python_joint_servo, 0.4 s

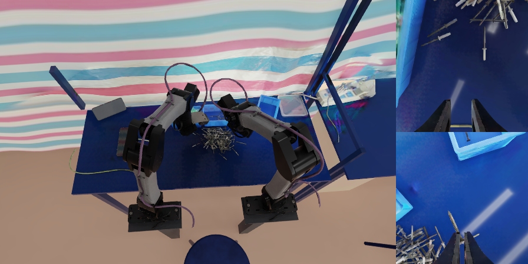R joints 25 93 61 -49 27 64, 312 -168 95, 31 -36 -88, -66 -75 7, 4. L joints -25 106 81 -64 0 43, 310 86 97, 1 -1 -100, -93 -37 -1, 17. Camera -172 44 973, 48 -1 -88, -6 -100 -2
right.servo_j([0.432, 1.631, 1.060, -0.848, 0.474, 1.112])
right.gripper.move(0.004)
left.servo_j([-0.440, 1.842, 1.407, -1.124, 0.000, 0.757])
left.gripper.move(0.017)

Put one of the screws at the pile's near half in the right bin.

right.servo_j([0.216, 1.702, 1.169, -0.786, 0.306, 0.973])
right.gripper.move(0.000)
left.servo_j([-0.531, 1.859, 1.303, -0.982, 0.001, 0.654])
left.gripper.move(0.018)
